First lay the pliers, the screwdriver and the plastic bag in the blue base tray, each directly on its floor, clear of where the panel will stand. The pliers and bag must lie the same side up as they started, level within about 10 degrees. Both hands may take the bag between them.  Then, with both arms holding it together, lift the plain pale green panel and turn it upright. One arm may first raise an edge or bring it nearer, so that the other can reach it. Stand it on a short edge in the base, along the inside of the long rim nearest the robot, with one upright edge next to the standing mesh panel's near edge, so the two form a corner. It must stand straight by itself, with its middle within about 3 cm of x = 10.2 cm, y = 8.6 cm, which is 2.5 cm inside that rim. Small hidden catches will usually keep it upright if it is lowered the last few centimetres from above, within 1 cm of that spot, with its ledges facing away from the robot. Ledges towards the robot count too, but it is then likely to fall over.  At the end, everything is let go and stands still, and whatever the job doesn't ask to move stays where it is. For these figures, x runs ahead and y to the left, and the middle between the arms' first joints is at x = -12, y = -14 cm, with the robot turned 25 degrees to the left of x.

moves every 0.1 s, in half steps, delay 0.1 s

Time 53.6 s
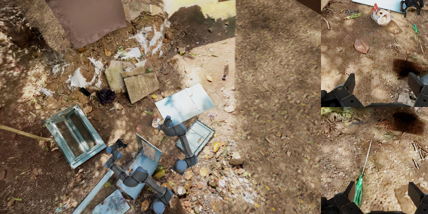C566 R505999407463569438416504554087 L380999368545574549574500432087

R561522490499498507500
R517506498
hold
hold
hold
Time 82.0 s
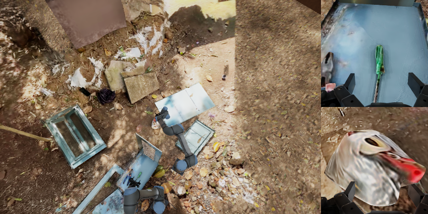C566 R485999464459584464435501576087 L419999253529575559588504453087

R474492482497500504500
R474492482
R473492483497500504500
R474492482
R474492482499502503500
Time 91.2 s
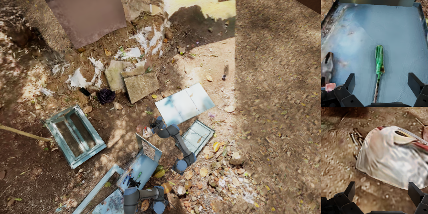C566 R465999423459584464435501576087 L419999253529575559588504453087

R514492472504504498500
R512494473504504495500
R508494473504504495500
R507494471504502495500
R507494471
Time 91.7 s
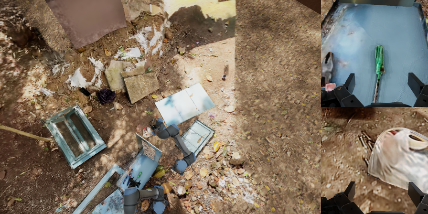C566 R467999417460586467437500577087 L419999253529575559588504453087

R507494471504502498500
R505494472503504496500
R504496470504504495500
R504496470
R504496470503502496500
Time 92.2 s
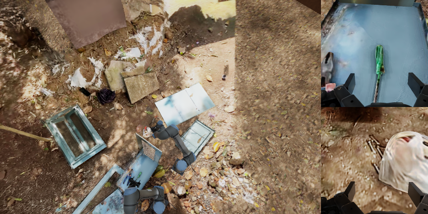C566 R468999409462587470438500579087 L419999253529575559588504453087

R504496470503502496500
R503496471504504495500
R500498470505504497500
R498498471
R497498470503502496500
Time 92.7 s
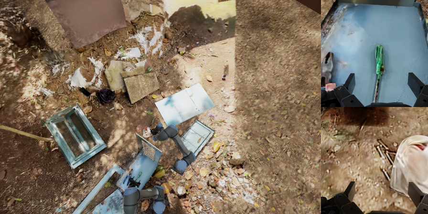C566 R468999402463589473440500580087 L419999253529575559588504453087

R498498471
R494498472503502496500
R492500473504502498500
R491498471503504496500
R492498473503504496500
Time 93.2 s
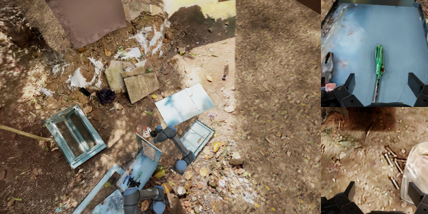C566 R467999395465590474441500581087 L419999253529575559588504453087

R492498473
R487500475505502497500
R481502478
R478502480504502495500
R480502479
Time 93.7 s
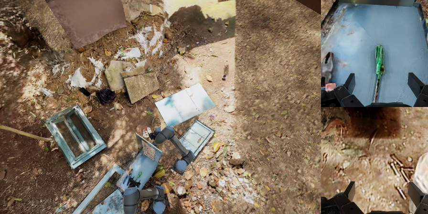C566 R463999389466591477443500582087 L419999253529575559588504453087

R483504477502502495500
R480506484
R477510487503502496500
R474512489503502496500
R474512489
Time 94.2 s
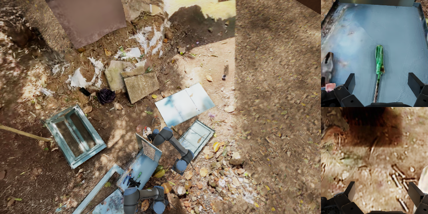C566 R458999385468592478444500583087 L419999253529575559588504453087

R475510488503502496500
R476512493
R474512494503502496500
R473514496
R475514496503500496500
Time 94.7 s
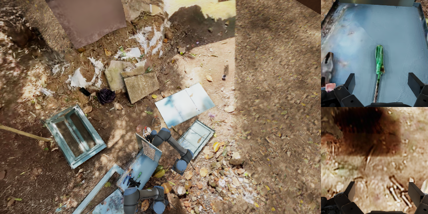C566 R451999382470593480445500583087 L419999253529575559588504453087

R480510509
R484506520
R484502529
R493502520
R493502520
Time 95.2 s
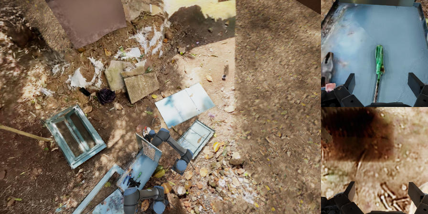C566 R446999385471594481444500583087 L419999253529575559588504453087

R492502523
R485504531
R493502520
R494502519
R491502521
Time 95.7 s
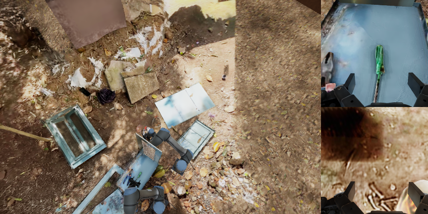C566 R444999390471594481444500583087 L419999253529575559588504453087

R485502531
R493504520
R494502519
R491504521
R487504530
